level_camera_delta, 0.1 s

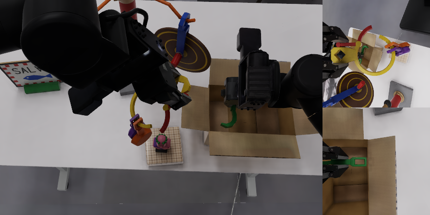R 187 730 339, 1 98 21, 100 0 -6, 12. L 32 529 272, 49 86 17, -32 0 95, 45. Camera 861, 0 91 40, 100 0 0

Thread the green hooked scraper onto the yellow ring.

R476489492508488508488 L500500500500500500455
